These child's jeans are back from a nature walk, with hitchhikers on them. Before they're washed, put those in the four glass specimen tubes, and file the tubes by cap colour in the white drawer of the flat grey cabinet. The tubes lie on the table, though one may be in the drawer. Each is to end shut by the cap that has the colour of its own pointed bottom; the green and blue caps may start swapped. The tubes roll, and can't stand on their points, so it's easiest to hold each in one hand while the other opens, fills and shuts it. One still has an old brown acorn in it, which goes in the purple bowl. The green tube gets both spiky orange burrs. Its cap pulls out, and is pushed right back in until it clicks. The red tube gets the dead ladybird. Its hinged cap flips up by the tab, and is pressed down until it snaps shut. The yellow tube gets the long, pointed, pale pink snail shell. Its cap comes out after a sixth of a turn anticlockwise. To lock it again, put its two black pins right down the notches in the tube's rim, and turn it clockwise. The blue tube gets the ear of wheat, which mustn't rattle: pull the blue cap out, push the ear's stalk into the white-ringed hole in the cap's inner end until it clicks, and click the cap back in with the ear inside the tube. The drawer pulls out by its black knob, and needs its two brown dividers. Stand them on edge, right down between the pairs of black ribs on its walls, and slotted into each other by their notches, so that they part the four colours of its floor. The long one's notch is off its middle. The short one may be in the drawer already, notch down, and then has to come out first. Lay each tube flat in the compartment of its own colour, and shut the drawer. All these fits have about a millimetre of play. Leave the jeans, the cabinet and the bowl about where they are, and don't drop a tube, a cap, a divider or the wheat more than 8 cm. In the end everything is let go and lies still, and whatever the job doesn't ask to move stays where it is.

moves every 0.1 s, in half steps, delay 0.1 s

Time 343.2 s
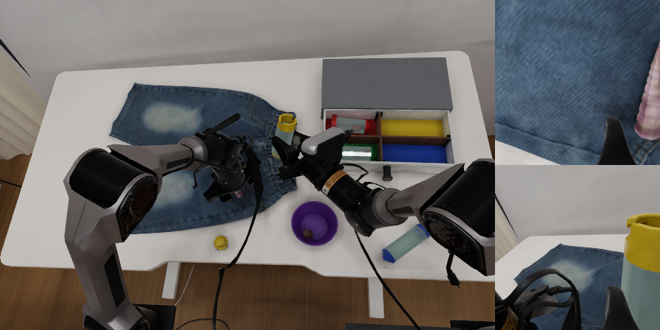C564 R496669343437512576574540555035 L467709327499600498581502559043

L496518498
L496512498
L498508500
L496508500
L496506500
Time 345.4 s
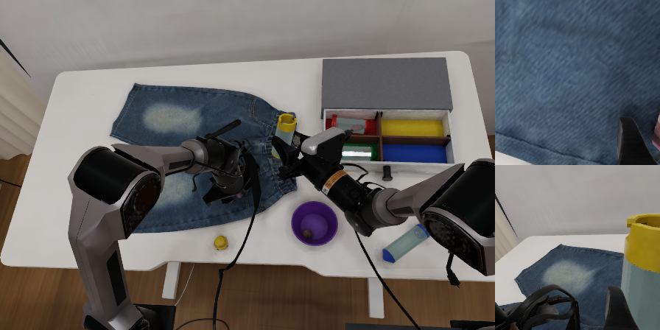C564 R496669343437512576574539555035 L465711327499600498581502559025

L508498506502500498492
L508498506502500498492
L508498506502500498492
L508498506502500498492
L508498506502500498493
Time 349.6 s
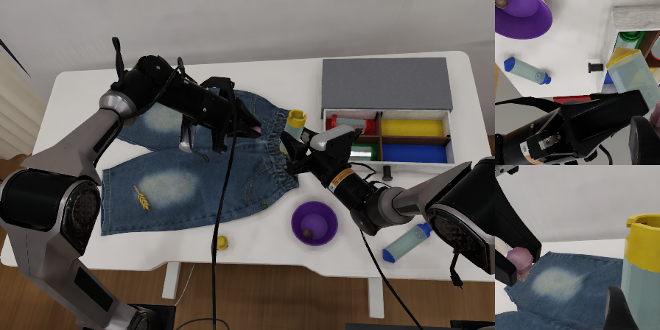C564 R500668345441512580576541551035 L487655342573569497504501600015

L543452520486484471500
L549446523484482467500
L541456520487486473500
L547454522484486469500
L555450525482484465500
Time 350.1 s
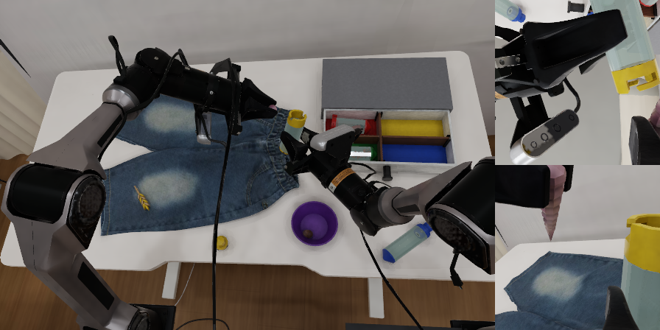C564 R500668345441512580576541551035 L495647347585553501493509599015

L545460520485488473500
L547464520485486475500
L545468522485486475500
L547472524485486475500
L535478520489488483500
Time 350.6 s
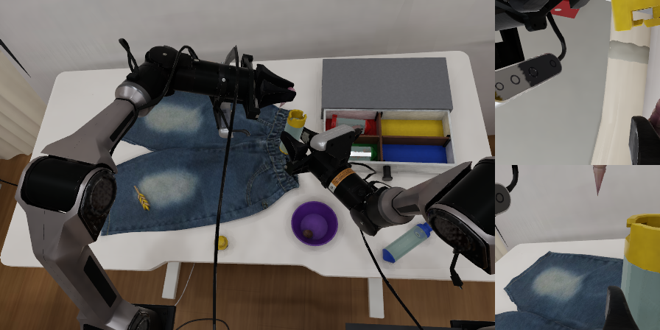C564 R500668345441512580576541551035 L504641351592538504488519597015

L529490515489490487500
L525498511489492489500
L524504509489492489500
L522506509489492491500
L516504505494494494500
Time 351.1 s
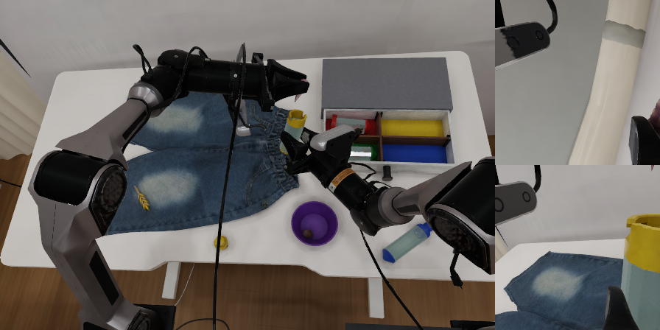C564 R500668345441512580576541551035 L509641354595531507484526595015

L508510500496498496500
L502514496
L500520492
L500516492
L500512494
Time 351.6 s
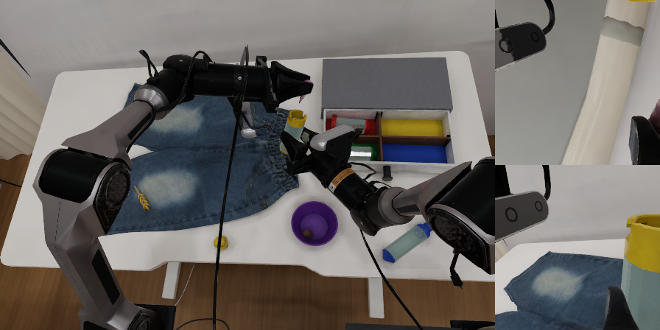C564 R500668345441512580576541551035 L510643353595530508484527595015

L500506498
L500504498
hold
hold
hold
hold
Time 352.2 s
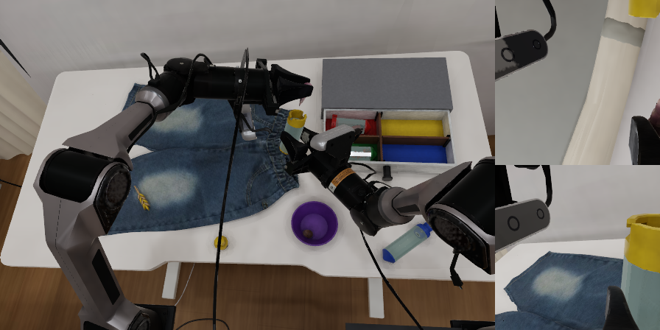C564 R500668345441512580576541551035 L510644353595530508484528595015

hold
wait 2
L494514494490504497500
L491526488482510495500
L487534483478514495500
L489522485482512495500
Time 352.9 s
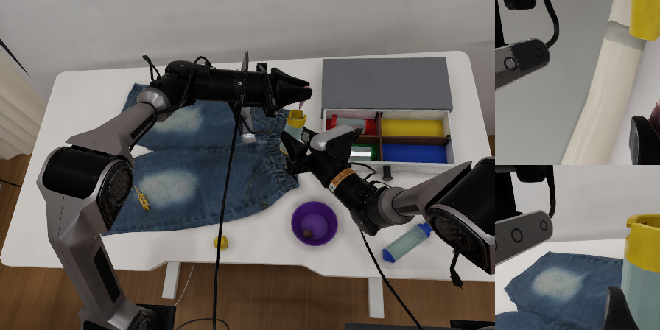C564 R500668345441512580576541551035 L508649352596529502487536592015

L491514486486510495500
L491510488488510497500
L491510488488510497500
L491510490488510497500
L491510488490512497500
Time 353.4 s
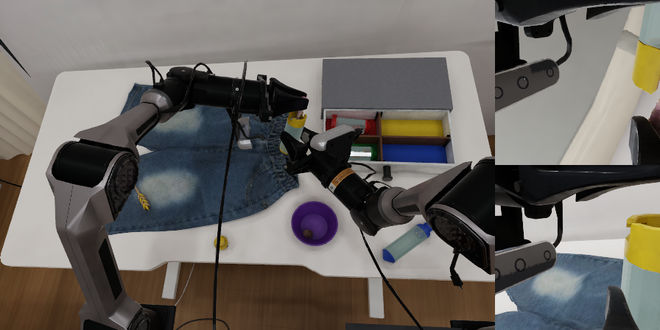C564 R500668345441512580576541551035 L507652350596526496492544589015

L491510488490512497500
L491508488490510497500
L491504490494508498500
L494500494496506500500
L496496496
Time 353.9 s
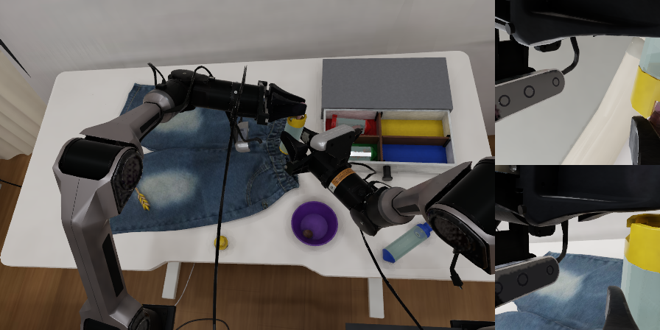C564 R500668345441512580576541551035 L507654349597525492495548588015

L496494496
L496496494
L496496494
L496496496
L498498498
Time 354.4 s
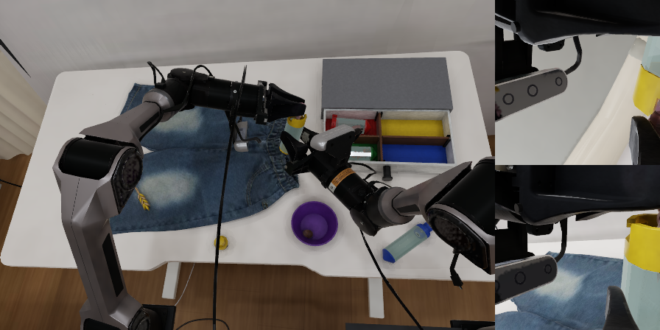C564 R500668345441512580576541551035 L506654349596525490496548587015

hold
hold
hold
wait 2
L500500500500500500514
L500500500500500500512
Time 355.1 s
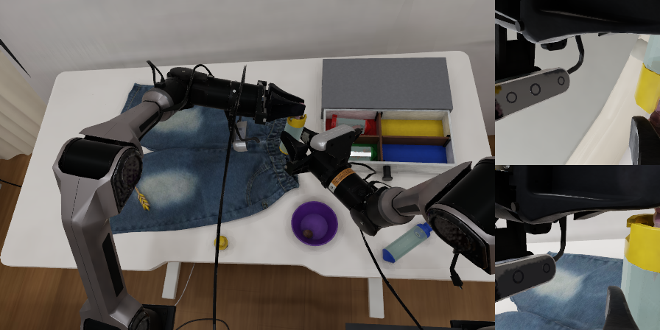C564 R500668345441512580576541551035 L506653349596525490497549587020

L500500500500500500507
hold
hold
hold
hold
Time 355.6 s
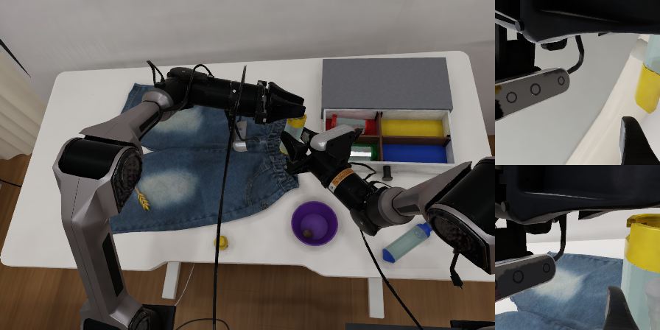C564 R500668345441512580576541551035 L506653349596525490497549587026

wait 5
L475472511504486508500
L447444523509474516500
L432460502513480525500
L427492480516490533500
L440520469512500529500
L452540454508506532500
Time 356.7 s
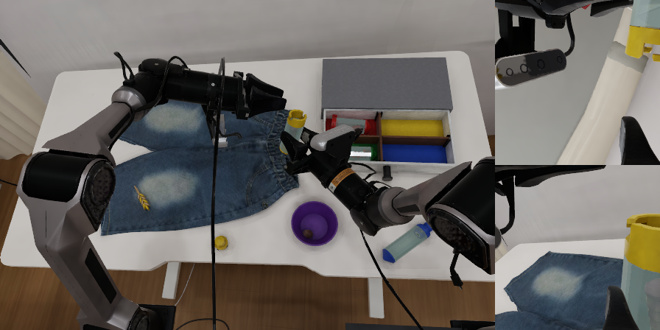C564 R500668345441512580576541551035 L495648347592539499484540590026

L455548448508510534500
L463542452508510530500
L463544452510512532500
L461548448510514532500
L465544452510514530500
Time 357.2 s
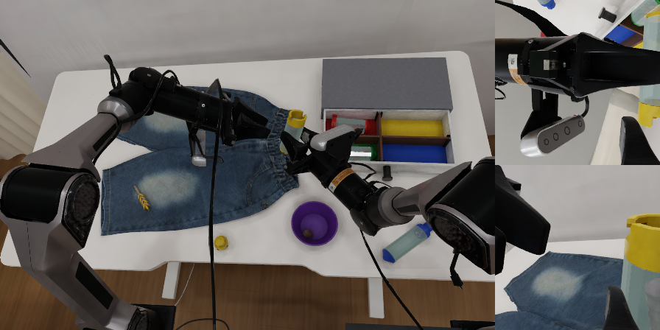C564 R500668345441512580576541551035 L487656337582557492485535592026

L465546448510516530505
L463548444510518532505
L467542452509516528500
L465544452512518529500
L461548448512520531500
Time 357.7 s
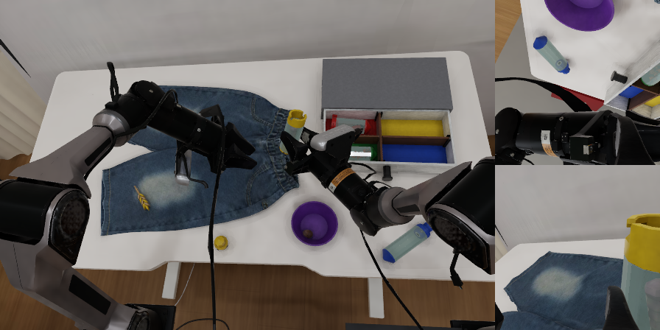C564 R500668345441512580576541551035 L479665325567573484490529595031

L468542456511518527500
L464544454512520529500
L457544452514522531500
L466536462511518525500
L462538462513522527505
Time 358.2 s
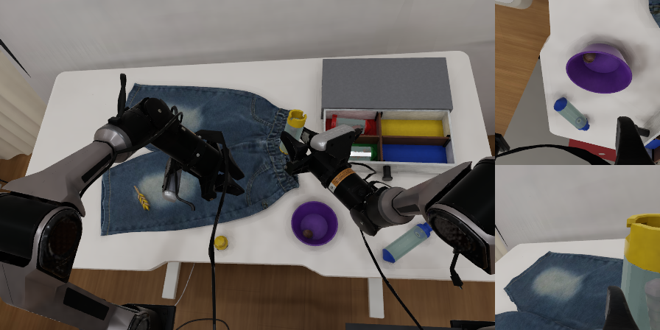C564 R500668345441512580576541551035 L471672315549585480499524597032

L458542458516524529505
L451546452518530533500
L450546455520532535500
L452544460522534533500
L454540466522534531500
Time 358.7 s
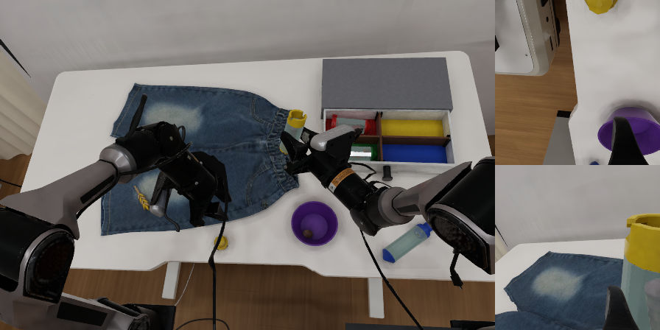C564 R500668345441512580576541551035 L463680305527594480514517598035

L469528482517524519500
L475524485519526517500
L479524487519528515500
L483520489517524513500
L485520491519526513505
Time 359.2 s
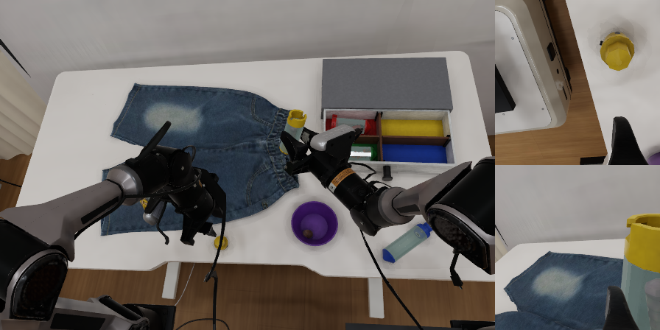C564 R500668345441512580576541550035 L457685300511598485529511595035

L490518493519526511505
L492518492518526509500
L494512498514520505500
L500512498514518503500
L506512498514520503500
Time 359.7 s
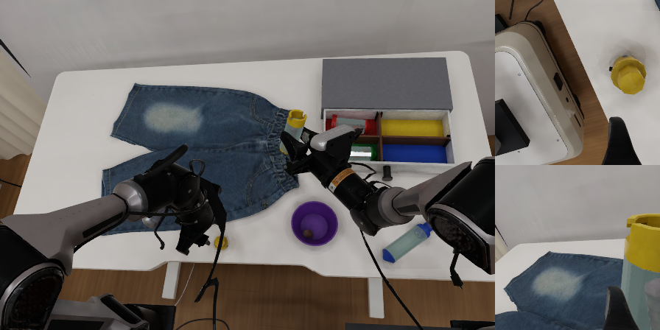C564 R500668345441512580576541550035 L455688298502600492543507590040

L508514496516524503500
L510514497516524501500
L508510500512518499500
L506506502508510498500
L504502502506506498500
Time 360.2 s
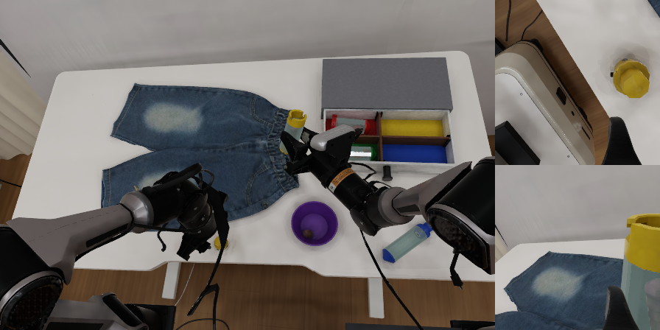C564 R500668345441512580576541550035 L456690297499600497552503585040

L504502502506504498500
L504502502506504498500
L504502502506504498500
hold
hold
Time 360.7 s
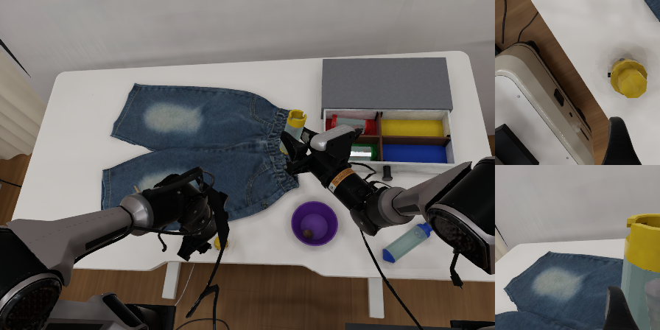C564 R500668345441512580576541550035 L457690297500600499553501585040

hold
hold
hold
L498528500
L498552502
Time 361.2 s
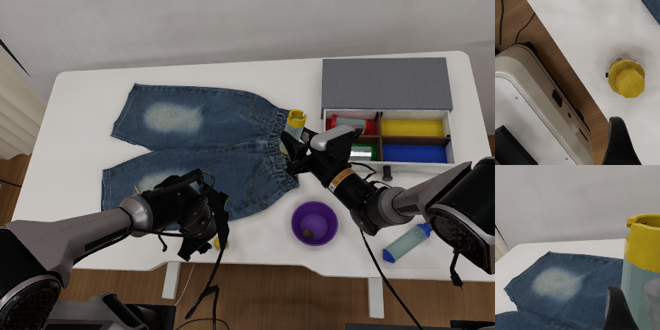C564 R500668345441512580576541550035 L457691297501600500554500584040

L498564502
L496554502
L496544502
L496540502
L496536500
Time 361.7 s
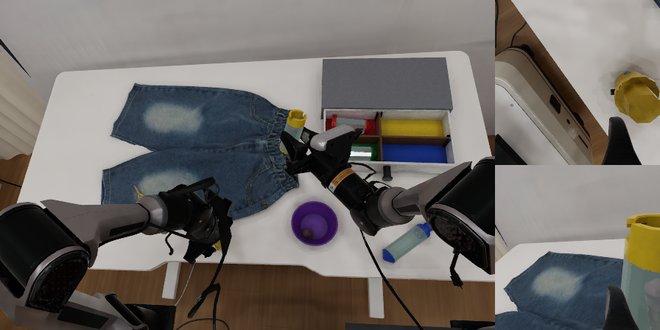C564 R500668345441512580576541550035 L457702297501600500554499584040

L496530500
L494526500
L494524498
L494524498
L494524498
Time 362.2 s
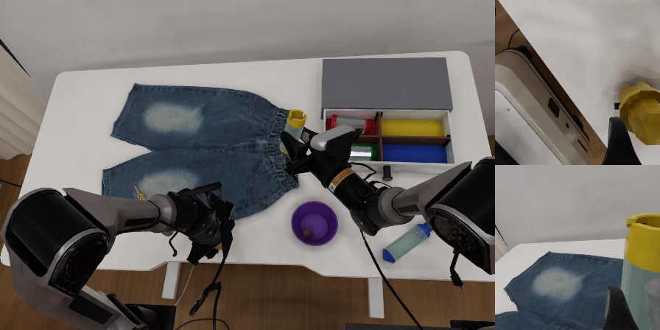C564 R500668345441512580576541550035 L457706298501600501554499584040

L494520498
L494514498
L494508498
L494506496
L494506496
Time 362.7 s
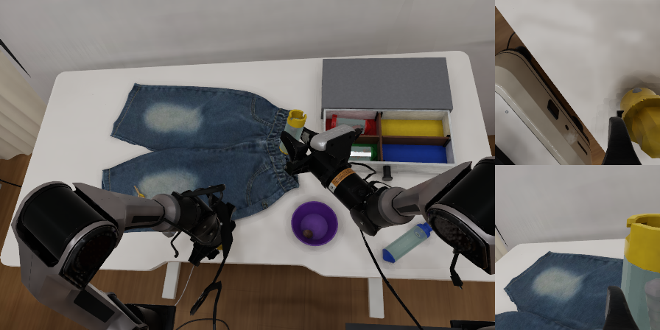C564 R500668345441512580576541550035 L457708298501600500554499584040

L494506496
L496504498
L498502498
hold
hold
L498500500498500500460
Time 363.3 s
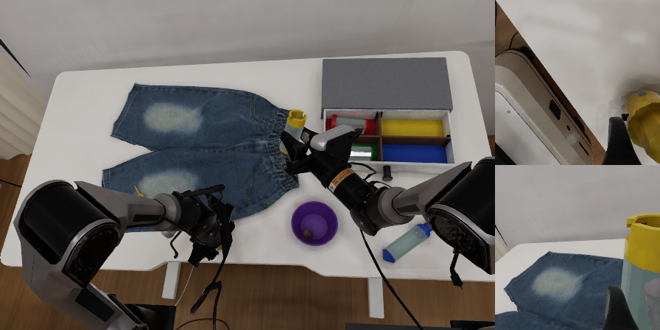C564 R500668345441512580576541550035 L456708297500600500554500584040

L498500500498500500460
L500500500500500500475
L502500502500500500480
L502500502500500500480
L502500500500500500480
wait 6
R505516488501494486490 L502478500
R511532473504488470490 L502456500
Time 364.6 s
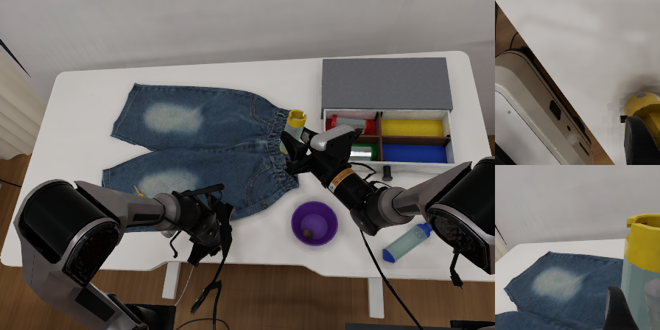C564 R501669344440513579577538551035 L456707298500600500554500584021

R514546463506482460490 L500442500
R514552455506478454490 L500436500
R514550455506476458490 L521440515496498496490
R514546457506476460490 L542446530493496490490
R510536463504480468490 L548456534493496488490
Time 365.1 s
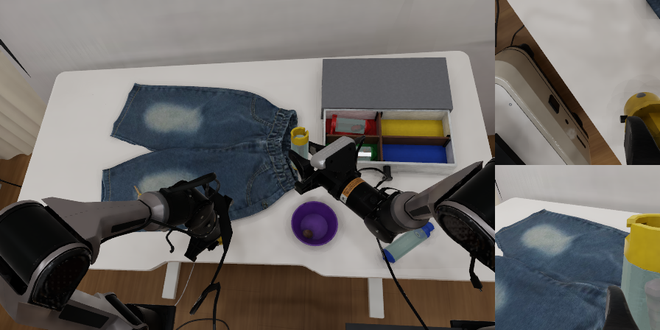C564 R504677337436525572577517562035 L460697300502600499553500585021

R510534465504482470490 L552458533493496484490
R512534463505482472490 L554460533491496484490
R514536461504480470490 L558458537491496482490
R516536459502480470490 L562456537491498480490
R516536459502478470490 L562454535491500478490
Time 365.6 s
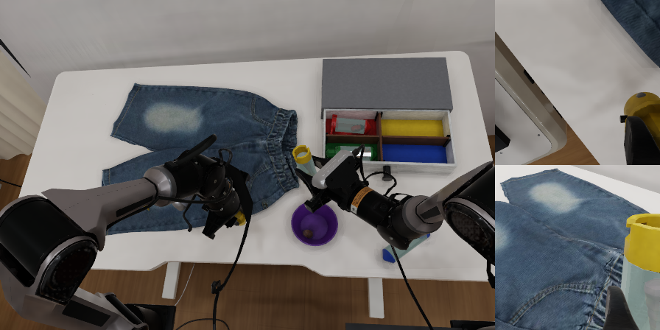C564 R507683329433536565569500572035 L474688310515599495550496586021

R516536457503478472490 L564452533491500478490
R518536455505478472490 L564448531491502476490
R518536453505476472490 L562444531491504474490
R518534453505476472490 L562444531491506474490
R512524467501484480490 L559440527493508474490
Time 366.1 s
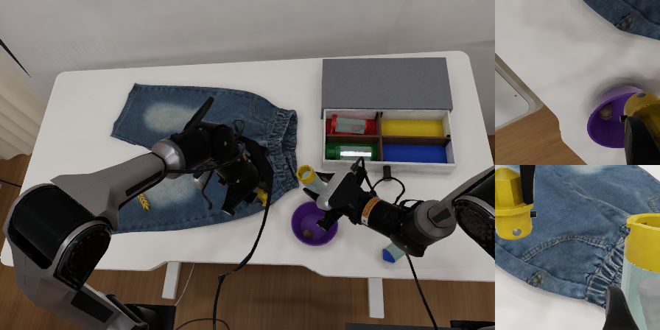C564 R511688321431546556557486581035 L487679317531595490551492586021

R507516482499490488490 L555442523495508474490
R504510492500496494490 L547446520495506476490
R504508494 L539454516497506480490
R502508494 L524468509497504486490
R502508494 L522476507497504488490
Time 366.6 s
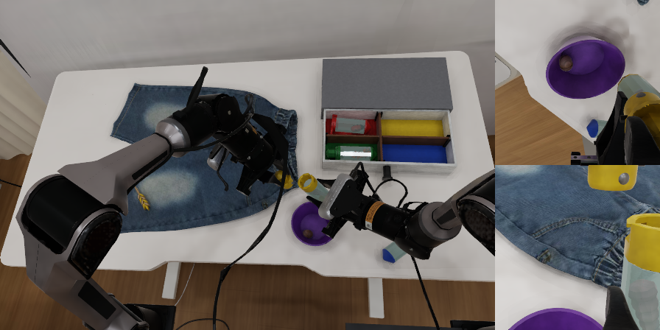C564 R511689320431548555555484582035 L496671321542590487553488584021

R502506496 L522480505497504488490
R502506496 L522482507499504488490
R500506496 L520484505499504490490
R500504498 L514484503500504492490
L512492501500502494490
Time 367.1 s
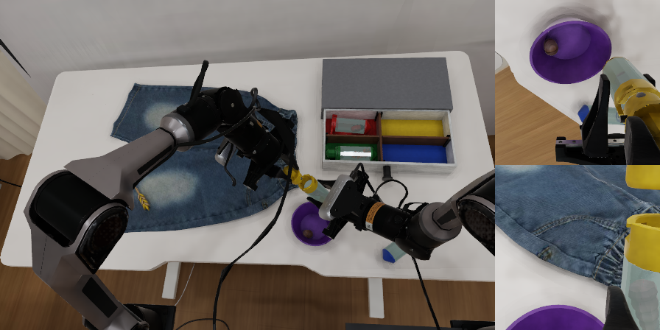C564 R511689320431548555554484582035 L500670322546588486553486583021

L512498497
L514502497
L514502497
L510498499
L508494502
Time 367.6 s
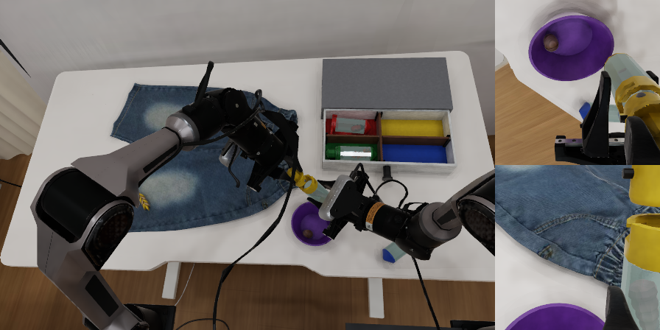C564 R511689320431548554554484583035 L501672321546587484554487583021

L506492502
L504492502
L504490504
L504490504
L504492502
L502492502
L500494502
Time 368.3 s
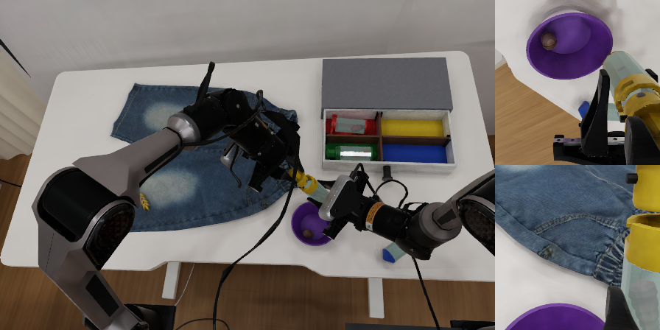C564 R511689320431548554554484583035 L502672322547587484554486583021

L500494502
L500496502
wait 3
L502504500
L506508498500500498490
L506508498
L504508496
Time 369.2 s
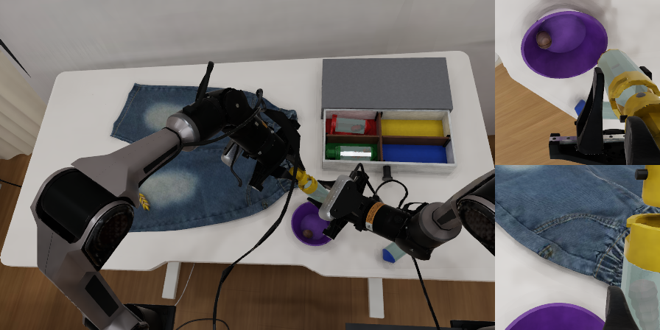C564 R511689320431548554554484583035 L503671322549586485553484583021

L500508494
L500510492
L500508494
L500506496
L500506498
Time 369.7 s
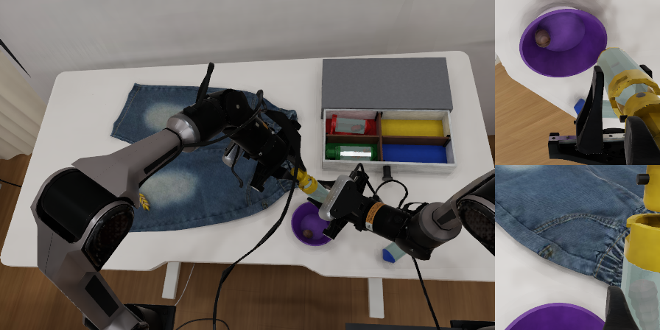C564 R511689320431548554554484583035 L503671322549586485554484583021

L500504498
hold
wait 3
L500502500
L500506500
L502506500
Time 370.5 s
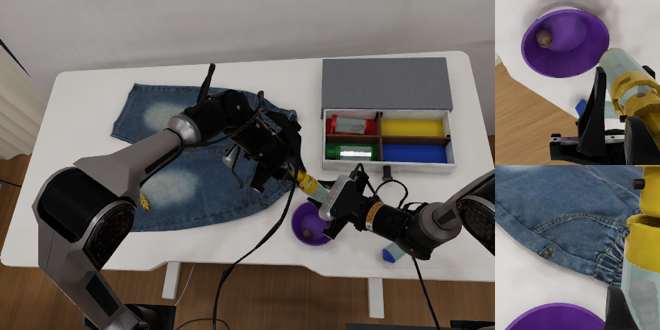C564 R511689320431548554554484583035 L503672321548586484554485583021

L502506500
L504506500
L504506500
L504506500
L504508500
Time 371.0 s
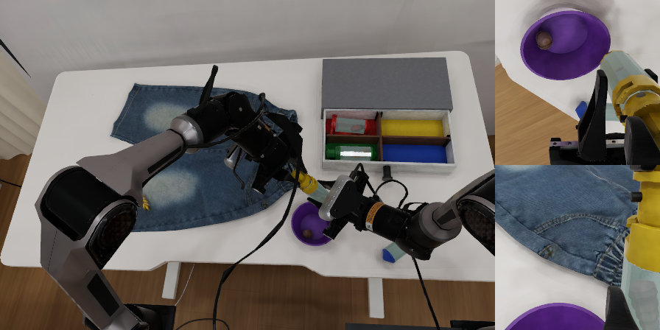C564 R511689320431548554554484583035 L503673321548586484554485583021

L504506500
hold
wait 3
L504506498
L506510498
L508512498
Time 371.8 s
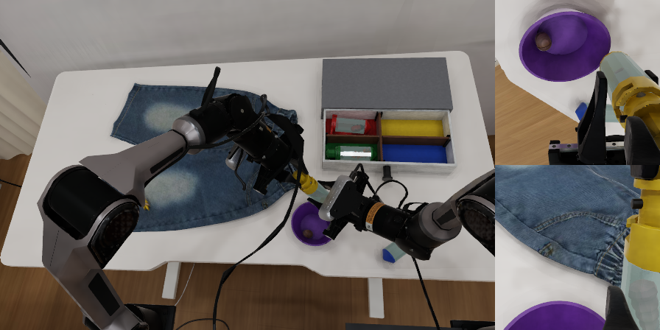C564 R512690319432549554554484583035 L504675321548586485554485583021

L508514498
L508514498
L508512498
L506508500
L502504500
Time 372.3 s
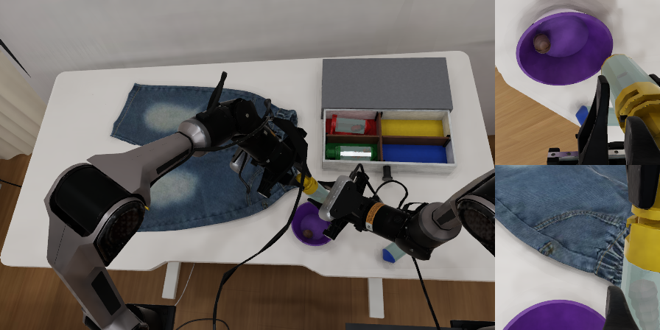C564 R512690319432549554554484583035 L505677321548586484554485583021

hold
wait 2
L500500500520534495490
L500500500542570490490
L500500500557598485490
L500500500561606483490
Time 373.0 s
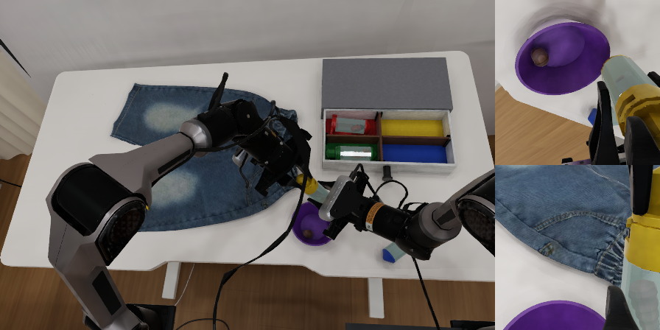C564 R512690319432549554554484583035 L506678321548586485578466553021

L500500500563608483490
L500498500563608483490
L498498500543574488490
L498498500522538495490
L498498500506512498490
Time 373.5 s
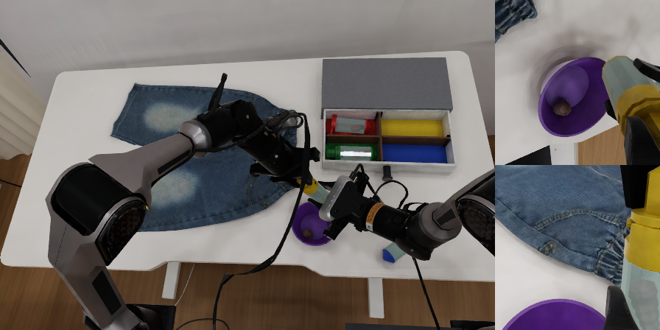C564 R512690319432549554554484583035 L506678321548587485587451493021

hold
hold
hold
L498498500500500500522
L498498500500500500522
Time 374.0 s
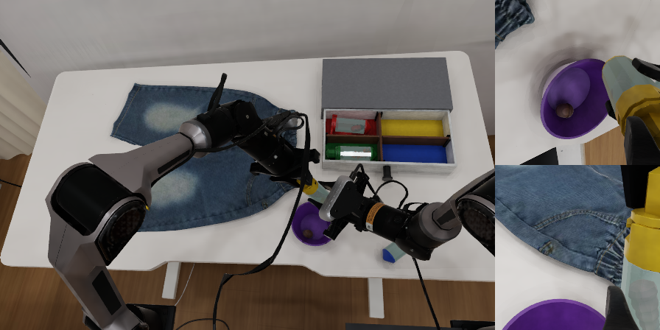C564 R512690319432549554554484583035 L506678321548587485587451492024

L498498500500500500517
hold
R502504498
R502504498
R502504498
R504506498 L478460507
R504506498 L457422512
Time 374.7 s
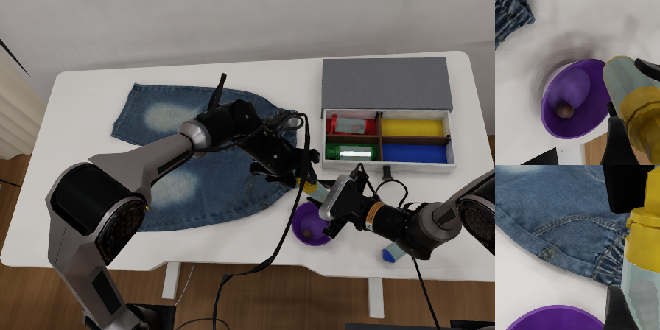C564 R511689320431548555554484582035 L504675321548586485586450492041

R502506498 L462430510
R502506498 L476456509
R502504498 L492484502
L498494498
L498494500
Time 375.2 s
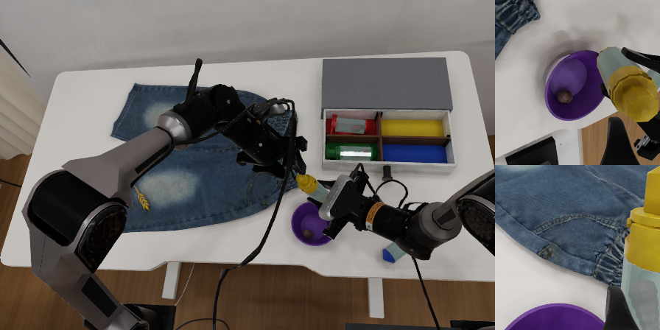C564 R511690320431548554554484582035 L501669322549586485586450493041

L498494502
L500494502
L500496502
hold
hold
